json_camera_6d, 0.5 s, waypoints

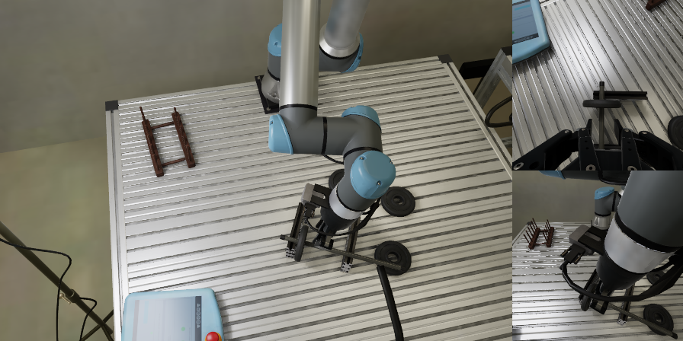R 149 150 1087, -20 48 85, 28 -80 53, 40. Camera 1126, 0 -55 -84
{"arm": {"position": [0.149, 0.150, 1.087], "rotation": [-0.937, -0.348, -0.027, 0.283, -0.803, 0.525], "gripper": 0.040}}

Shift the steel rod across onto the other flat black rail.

{"arm": {"position": [0.140, 0.181, 1.140], "rotation": [-0.937, -0.348, -0.026, 0.284, -0.804, 0.523], "gripper": 0.040}}
